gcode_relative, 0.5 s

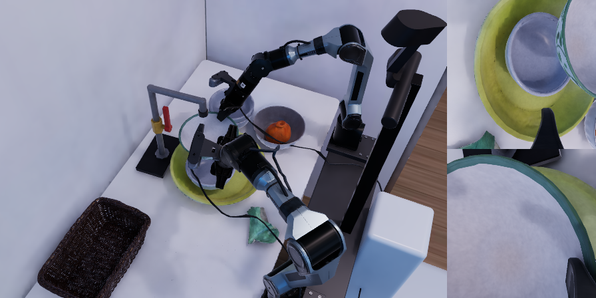R 369 -110 168, 40 35 -85, -8 -91 -41, 6. L 265 121 273, 42 -39 -82, 16 -86 49, 49. Camera -46 754 1186, 27 -57 -78, -90 -43 0

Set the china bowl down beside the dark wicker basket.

T1 G91 G1 X0.0 Y0.0 Z0.0 A0.0 B0.0 C0.0 S0.0
T2 G91 G1 X-8.7 Y-4.3 Z2.7 A1.3 B4.3 C-2.6 S49.8
